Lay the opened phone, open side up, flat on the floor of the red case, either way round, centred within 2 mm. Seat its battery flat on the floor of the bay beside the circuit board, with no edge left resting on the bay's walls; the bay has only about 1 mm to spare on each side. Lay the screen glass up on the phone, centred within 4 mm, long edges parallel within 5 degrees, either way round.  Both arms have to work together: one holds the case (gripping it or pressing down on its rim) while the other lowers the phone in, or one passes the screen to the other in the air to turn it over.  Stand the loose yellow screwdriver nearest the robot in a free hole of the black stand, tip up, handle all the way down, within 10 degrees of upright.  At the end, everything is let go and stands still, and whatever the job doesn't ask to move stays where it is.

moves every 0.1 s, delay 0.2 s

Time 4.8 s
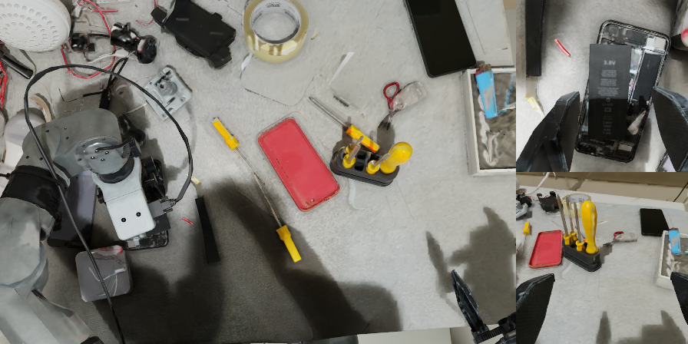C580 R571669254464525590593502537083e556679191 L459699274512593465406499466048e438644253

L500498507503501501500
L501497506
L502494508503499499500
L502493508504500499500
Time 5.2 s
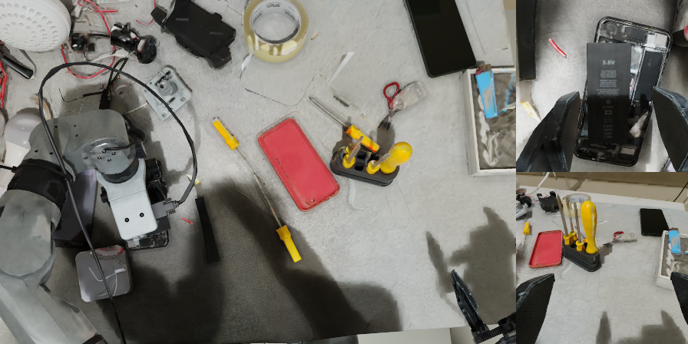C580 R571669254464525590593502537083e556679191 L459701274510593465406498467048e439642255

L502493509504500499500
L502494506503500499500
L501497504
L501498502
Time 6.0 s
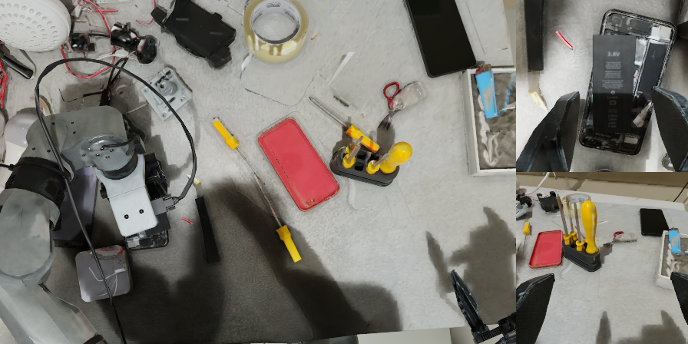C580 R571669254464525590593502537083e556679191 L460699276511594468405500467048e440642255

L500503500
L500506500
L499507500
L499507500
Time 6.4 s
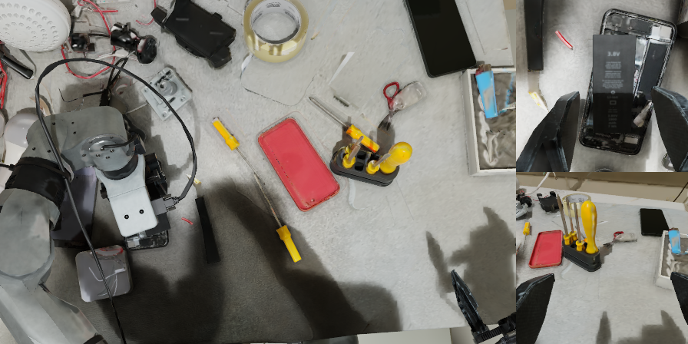C580 R571669254464525590593502537083e556679191 L460700276511594468405500467048e440642255

L499506499
L500506499e504498503
L499507499e504498503
L497508498
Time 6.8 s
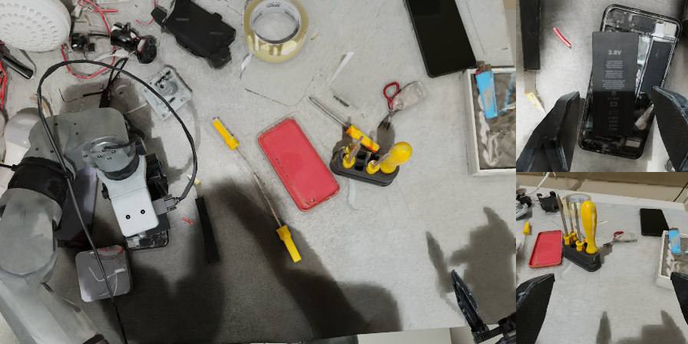C580 R571669254464525590593502537083e556679191 L460701276511594469406501467048e440643255

L498508498
L498507498
L498507498
L499507498
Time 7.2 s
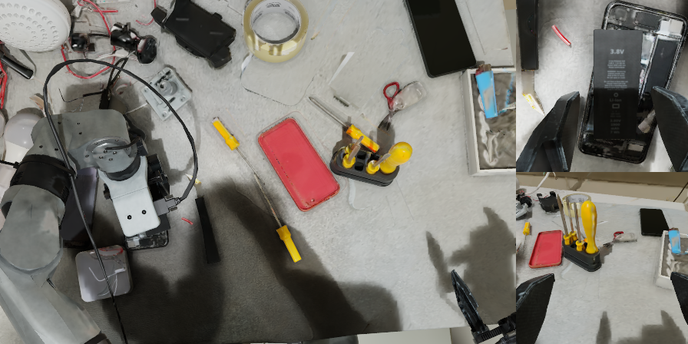C580 R571669254464525590593502537083e556679191 L460703276511594469406500467048e441643256

L499508499
L499507499
L499505499
L499504499
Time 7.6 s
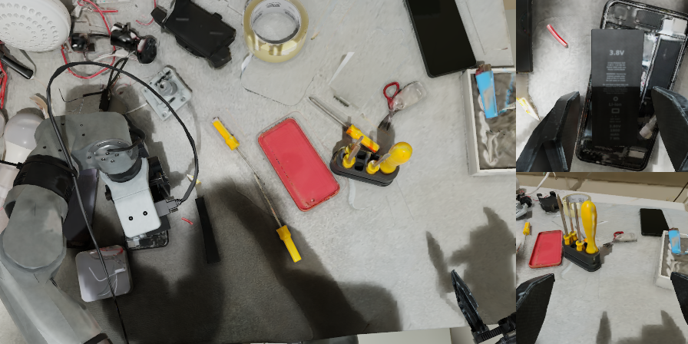C580 R571669254464525590593502537083e556679191 L460705276511594468406500467048e442644256

L499504498
L499503498
L499502498
L499502498
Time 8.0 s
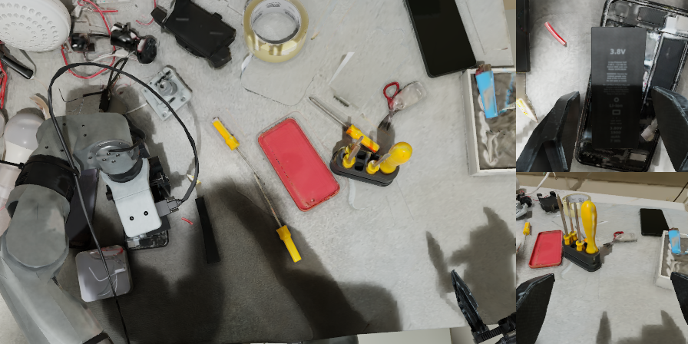C580 R571669254464525590593502537083e556679191 L460706276511594469406500467048e442644256

L499502498
L499502499
hold
hold
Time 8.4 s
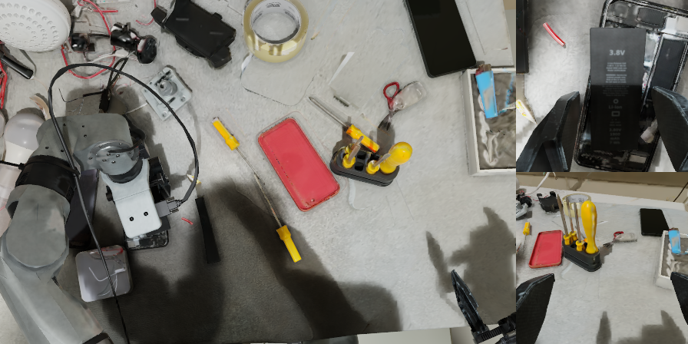C580 R571669254464525590593502537083e556679191 L460706276511594468406500467048e442644256

hold
hold
L500500500500499500482
L500500500500499500482
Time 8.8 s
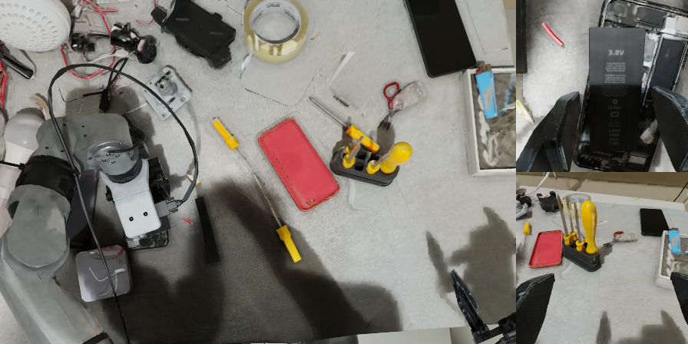C580 R571669254464525590593502537083e556679191 L460706276511594468405500467048e442645256

L500500500500499500490
L500500499500500500494
L500500499500500500494
L500500500500500500494
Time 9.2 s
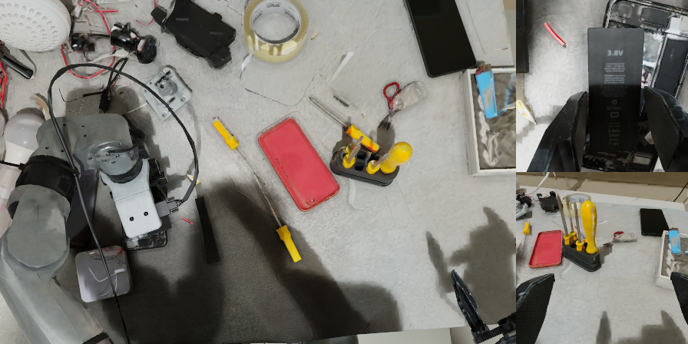C580 R571669254464525590593502537083e556679191 L460706276511594468406500467038e442645256

L499495500501504503504
L498490500503507505500
L498489500505512508500
L497491500506514509500
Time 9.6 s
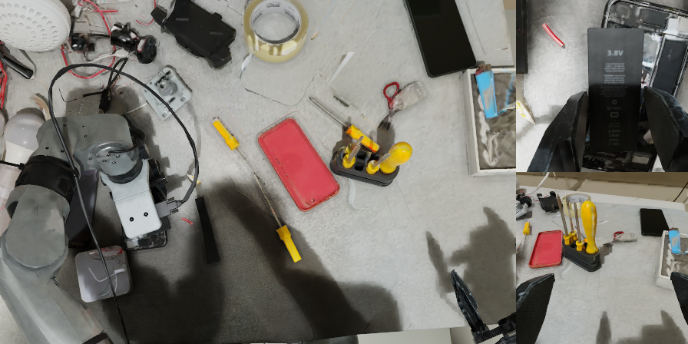C580 R571669254464525590593502537083e556679191 L460705276508595469405498470037e442643256

L498497500505513509500
L497500500505511508500
L499501501503507505500
L501499502502504502500
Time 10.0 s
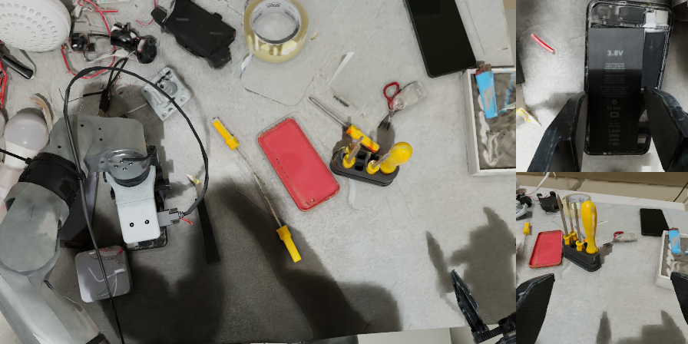C580 R571669254464525590593502537083e556679191 L458703275494596474402489483037e441640256

L502498503
L502498502
L502498502
L502498502
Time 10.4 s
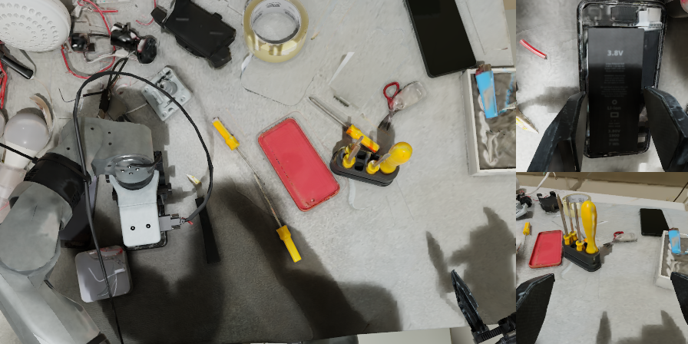C580 R571669254464525590593502537083e556679191 L458703275491596475402487486037e442639256

L501499502
hold
hold
hold
hold
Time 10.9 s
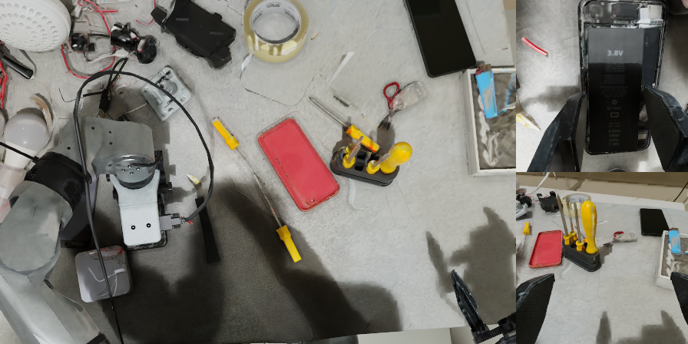C580 R571669254464525590593502537083e556679191 L458703276491597476402487487037e442639256

L499501500
L498503499
L498503499
L498504499
L498505499
L498505499
L499504499
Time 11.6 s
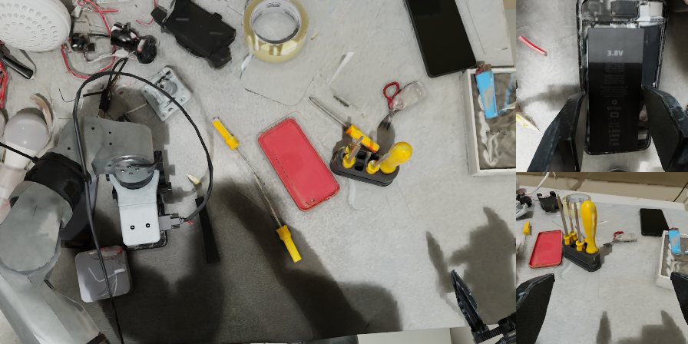C580 R571669254464525590593502537083e556679191 L458704276491597476402487487037e442639256

L500504499
L501504497
L502503497
L503502496500499499500
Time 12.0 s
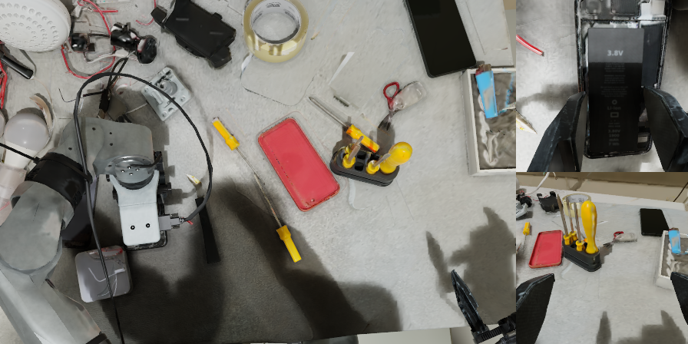C580 R571669254464525590593502537083e556679191 L458705276491597476402488487037e442640256

L503502496500500497500
L503502496500500496500
L502502497500500496500
L501502496500501495500
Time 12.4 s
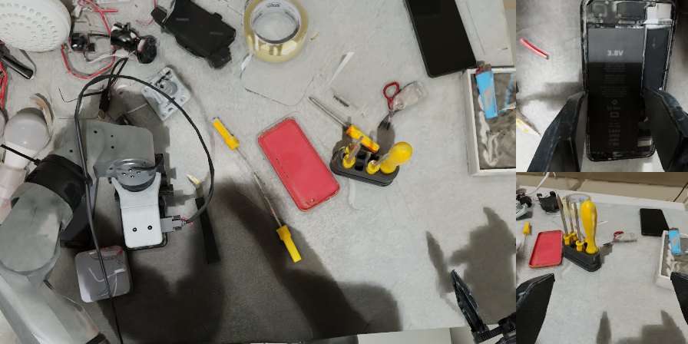C580 R571669254464525590593502537083e556679191 L459705276493597477401490486037e441640256

L501502496500501495500
L500502497499501497500
L500502497
L500502498
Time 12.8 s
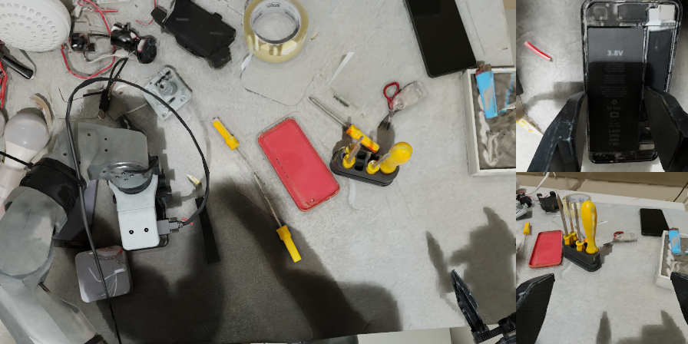C580 R571669254464525590593502537083e556679191 L459706275498597478401495487037e440640255

L500501498
L500501498
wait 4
L500500500500500500535
L500500500500500500535
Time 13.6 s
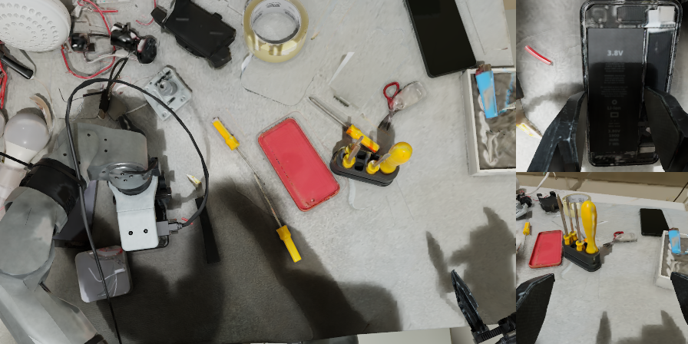C580 R571669254464525590593502537083e556679191 L459706275498597477401495488037e440641255

L500500500500500500524
L500500500500500500505
hold
hold
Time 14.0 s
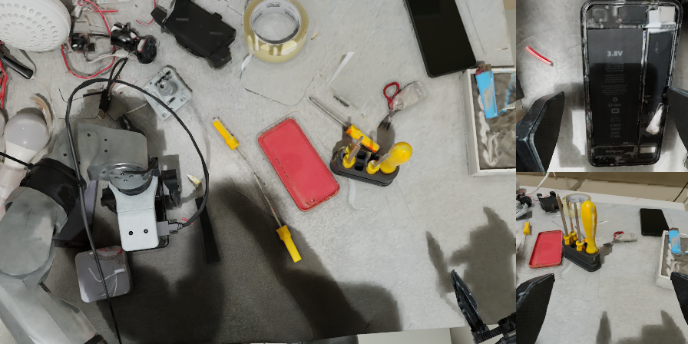C580 R571669254464525590593502537083e556679191 L459706275498597477401495488071e440640255

hold
L499494500
L499489500501499499500
L497485501502500499500
L496484502503500498500
L495489503503500498500
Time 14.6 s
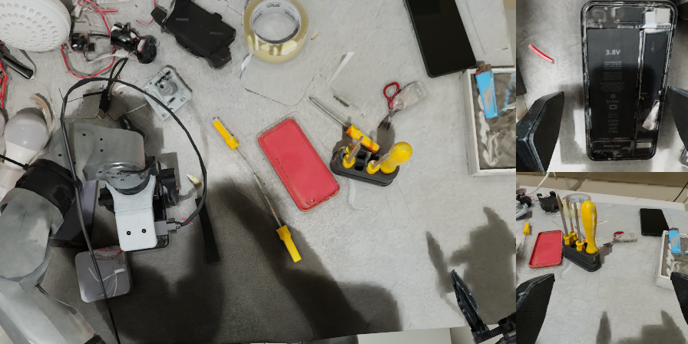C580 R571669254464525590593502537083e556679191 L459703275499598478401496486071e439639254

L496493502503501498500
L497496503503501498500
L496497504503501499500
L497497503
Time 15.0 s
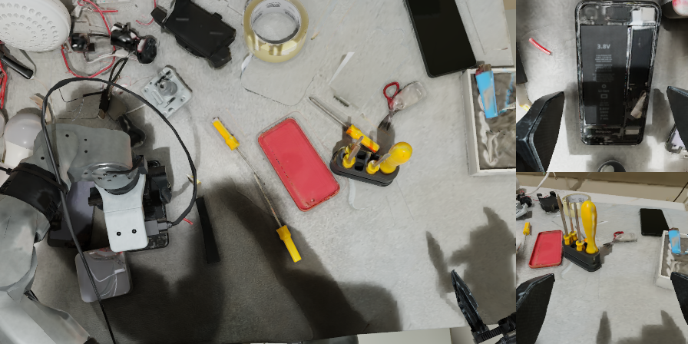C580 R571669254464525590593502537083e556679191 L457700275502598481401499485071e437637252

L498498503
L498499502
L499499502
L500499502
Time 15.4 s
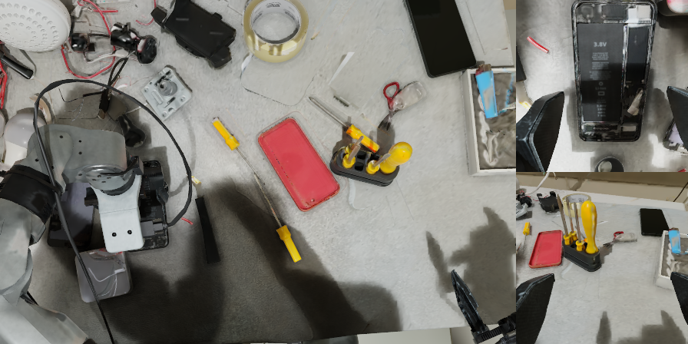C580 R571669254464525590593502537083e556679191 L456700275502598482401500486071e436637252

L500499502
L500499502
hold
hold
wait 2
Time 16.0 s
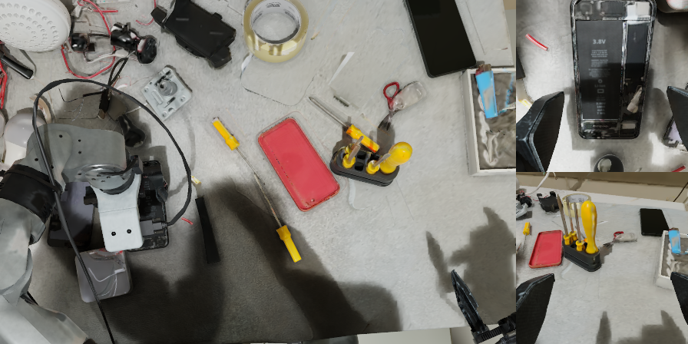C580 R571669254464525590593502537083e556679191 L456700276502598482401499486071e436637252

hold
L500503500501500500506
L500506500501500500506
L500508499
L500507499
L501506499
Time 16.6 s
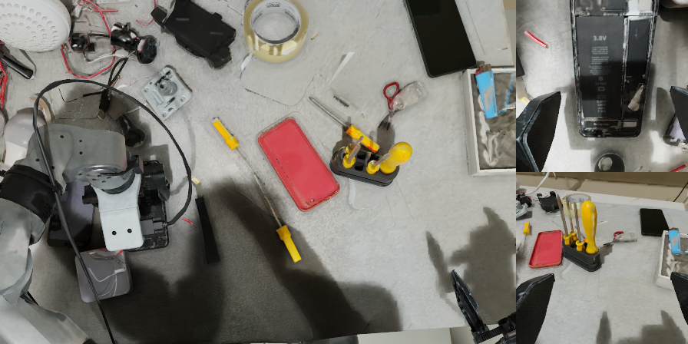C580 R571669254464525590593502537083e556679191 L456701276502599484401500486076e436637252

L501506499
L500507498
L499508499
L499507499
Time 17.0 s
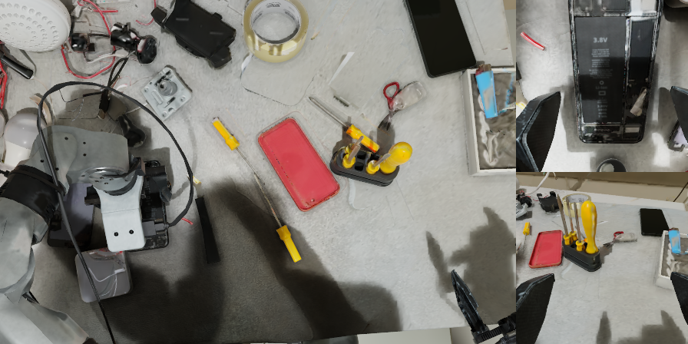C580 R571669254464525590593502537083e556679191 L457703276502599484401500487076e436638252

L500506499
L500506499
L500507499
L500508499
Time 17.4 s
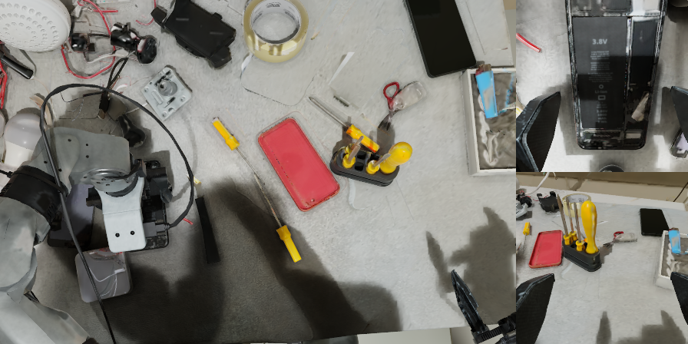C580 R571669254464525590593502537083e556679191 L456704276502599484401500487076e436639252

L499507500
L499506500
L499504500
L499503499
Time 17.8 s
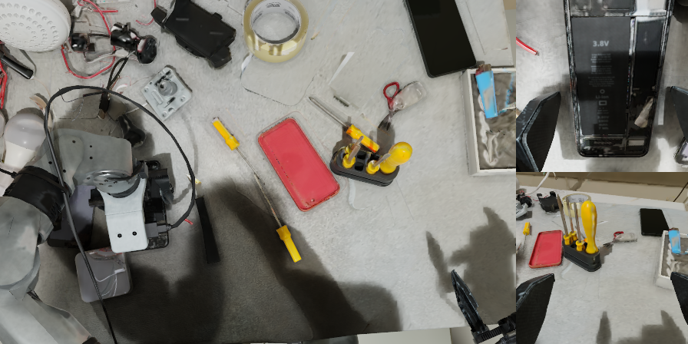C580 R571669254464525590593502537083e556679191 L457706276502599484401500487076e437640252

L499503499
L499502499
L499502499
hold
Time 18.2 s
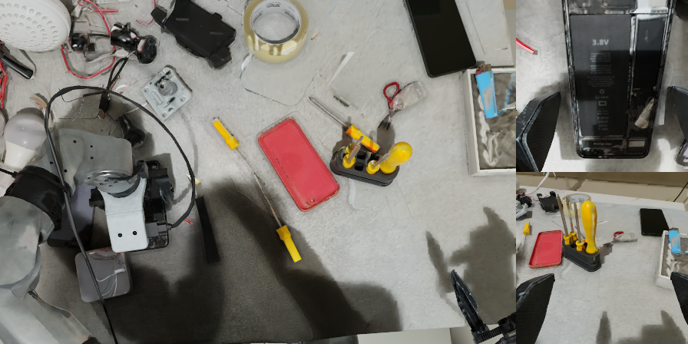C580 R571669254464525590593502537083e556679191 L456707276502599484401500487076e437641252

hold
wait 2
L500500500500500500479
L500500500500500500479
L500500500500500500487
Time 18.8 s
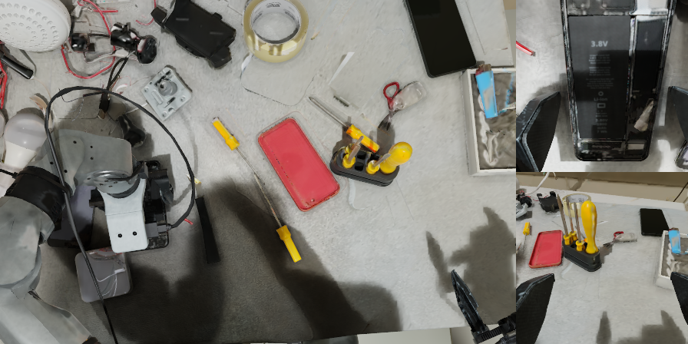C580 R571669254464525590593502537083e556679191 L456707276502599484401500486068e437641252

L500500500500500500490
L500500500500500500490
L500500500500500500490
L501494500
L502489500
L506484501
L510484501500499499490
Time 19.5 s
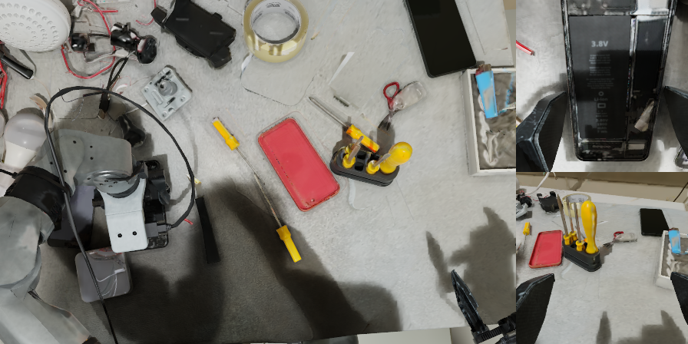C580 R571669254464525590593502537083e556679191 L456706276501599484401499486067e437640252

L513486502500498498490
L515487502500497498490
L515488502500497498490
L516488502
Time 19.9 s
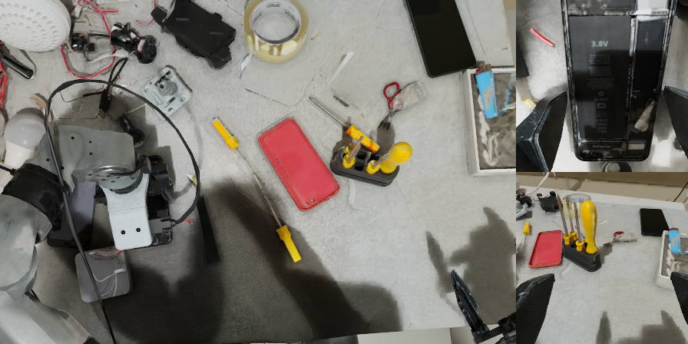C580 R571669254464525590593502537083e556679191 L459701277502599484401500484067e437638253

L517490503501498499490
L518491504501497499490
L518491504501497498490
L518491503501497498490
